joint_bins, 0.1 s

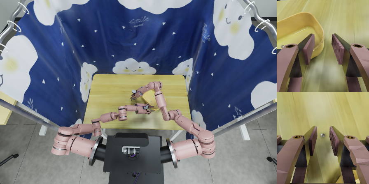R joints -36 112 106 -53 9 84 -56, 487 51 79, 13 50 -86, 96 -26 -1, 23. L joints -115 -111 149 -94 -6 64 -1, 358 -142 101, 24 -75 -61, -97 -20 -14, 31. Camera -130 -48 1298, 48 3 -88, 3 -100 -2

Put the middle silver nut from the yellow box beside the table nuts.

done
